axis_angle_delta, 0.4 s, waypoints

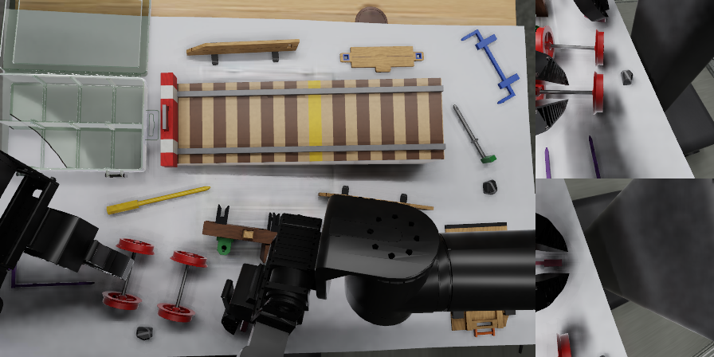R 131 -33 23, -47 16 -87, 34 94 -1, 22. L 222 139 51, -37 -40 -83, 22 84 -50, 15. Camera 295 -1 699, 7 -10 -99, -1 -100 9

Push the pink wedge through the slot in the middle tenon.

right position: -0.2 0.1 -0.2; rotation: 0.62 0.02 0.78 0.1; gripper: 0.0
left position: 0.0 0.0 0.0; rotation: 0.27 -0.27 0.92 0.1; gripper: 1.5
